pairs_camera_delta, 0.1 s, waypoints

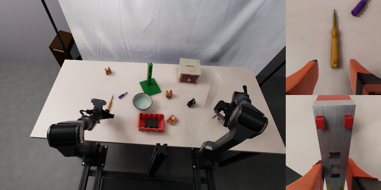R 504 160 934, 15 66 74, 65 -63 43, 28. L -237 95 981, 12 -18 98, 98 17 -9, 42. Camera 943, 2 -54 -84

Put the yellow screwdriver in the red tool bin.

R: position x=+0 y=+1 z=+0 rotation rx=+0.1 ry=-0.2 rz=+0.2 grip=-28 | L: position x=+5 y=-10 z=+31 rotation rx=-0.1 ry=-0.2 rz=+0.2 grip=+1
